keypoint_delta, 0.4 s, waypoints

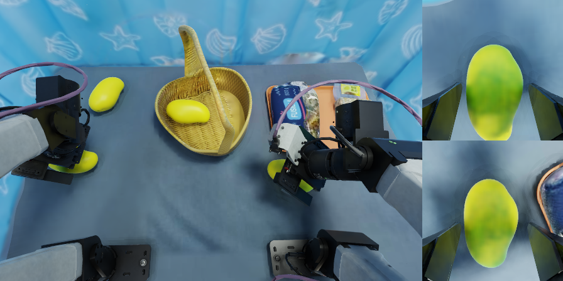R 197 521 136, -43 87 24, 46 -1 89, 86. L -345 518 173, -65 75 7, 10 -1 99, 86. Camera 558, 1 92 39, 100 -1 0

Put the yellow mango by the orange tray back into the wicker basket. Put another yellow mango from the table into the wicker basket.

R499504498518498533481503459 L501504499502507455509503538
